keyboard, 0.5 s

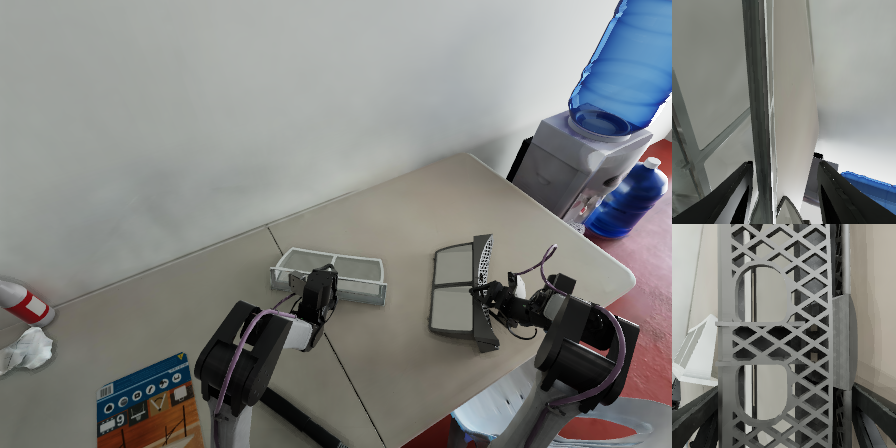R 376 825 460, -55 58 60, 63 76 -16, 78. L -37 790 526, 17 39 90, 6 -92 39, 41. Camera 874, -2 74 67, 100 2 0

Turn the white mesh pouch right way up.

R> a1 r11 w1 i2 j6 x41 L> f1 w1 x41
